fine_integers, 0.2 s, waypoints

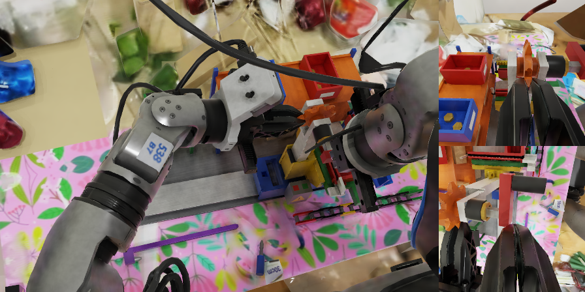R 197 -48 222, 27 -4 -96, -96 0 -27, 0. L 267 -28 200, -4 -96 -28, -100 4 0, 5. Camera 20 194 715, 40 -21 -89, -28 -95 10
19717,-4770,22178,-20853,20986,-3279,0,26731,-2768,19953,13818,-14448,10360,550

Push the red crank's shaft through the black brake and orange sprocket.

19382,-4883,21685,-20545,21035,-3347,0,26709,-2758,19949,13827,-14437,10370,0
